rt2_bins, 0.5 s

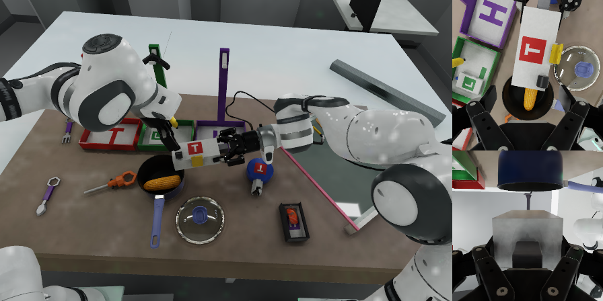R 471 30 175, -24 96 -18, -97 -24 0, 73. L 443 147 272, 13 -23 -96, -91 -41 -3, 88. Camera 5 0 851, 57 -2 -82, 4 -100 5

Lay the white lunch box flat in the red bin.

0 128 128 128 128 128 128 159 132 126 105 129 129 109 0
